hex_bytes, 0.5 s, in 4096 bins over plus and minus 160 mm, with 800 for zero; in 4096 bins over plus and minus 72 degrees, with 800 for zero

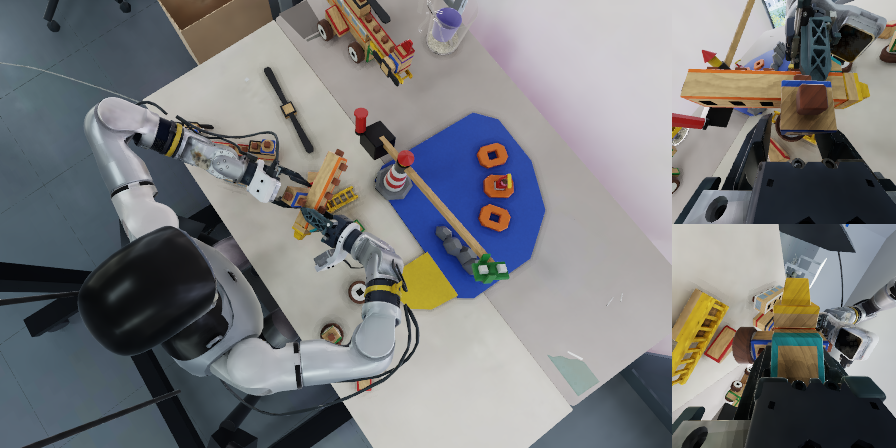R -56 773 173, -78 27 57, -45 -87 -19, 31. L -71 772 203, 87 42 -27, -44 38 -81, 43. Camera 900, 0 98 19, 100 0 0

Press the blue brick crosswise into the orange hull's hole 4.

7FB8047FF800800800FFF8017FE6DF800800800777
